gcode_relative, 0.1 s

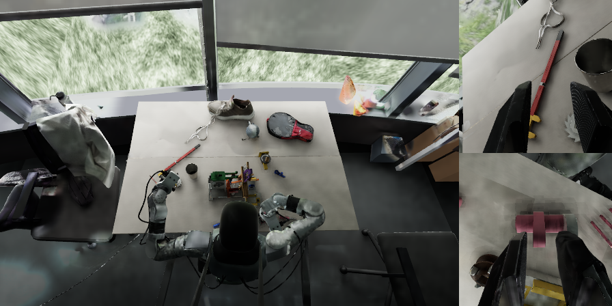R 152 -134 49, -9 -5 -99, -50 86 0, 24. L 303 300 154, 89 -14 -43, -35 -81 -47, 31. Camera -92 37 1154, 46 1 -89, 7 -100 2

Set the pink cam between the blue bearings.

T1 G91 G1 X-0.3 Y0.2 Z-2.3 A0.0 B0.0 C0.0 S24.0
T2 G91 G1 X0.0 Y0.0 Z0.0 A0.0 B0.0 C0.0 S31.5
